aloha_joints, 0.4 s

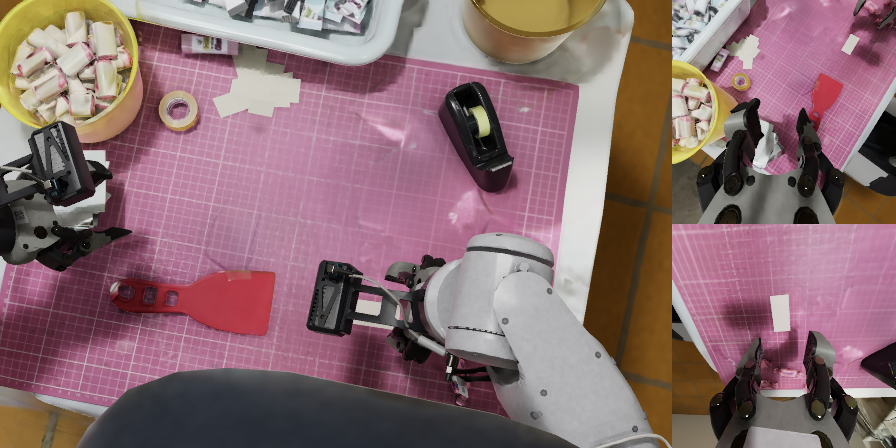R joints -67 -68 44 -100 -62 -44 81, 296 -38 48, -1 28 -96, 100 4 0, 58. L joints 108 -58 -103 -108 64 -57 -30, 318 273 130, 44 -61 -66, -82 -58 -1, 46. Camera 190 8 1052, 18 4 -98, 23 -97 0
[1.888, -1.016, -1.801, -1.880, 1.122, -0.989, -0.520, 0.38, -1.168, -1.190, 0.765, -1.738, -1.075, -0.774, 1.407, 0.48]

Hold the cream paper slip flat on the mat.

[1.901, -0.965, -1.762, -1.866, 1.140, -0.968, -0.457, 0.36, -1.103, -1.182, 0.663, -1.708, -1.066, -0.743, 1.384, 0.46]
